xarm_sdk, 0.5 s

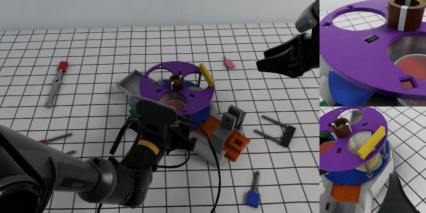R 454 -162 189, 37 76 -53, 82 -53 -20, 43. L 400 24 90, 87 -40 -28, -42 -91 -1, 56. Camera 17 48 581, 64 1 -77, -1 -100 -2
right.set_servo_cartesian([453.9, -162.3, 189.3, -159.7, -55.6, 40.0])
right.set_gripper_position(362)
left.set_servo_cartesian([400.4, 24.5, 89.9, -177.4, -73.6, -27.1])
left.set_gripper_position(475)

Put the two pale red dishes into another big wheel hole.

right.set_servo_cartesian([454.1, -162.2, 189.3, -159.7, -55.6, 40.0])
right.set_gripper_position(361)
left.set_servo_cartesian([402.2, 27.5, 87.9, -175.1, -72.9, -29.0])
left.set_gripper_position(130)
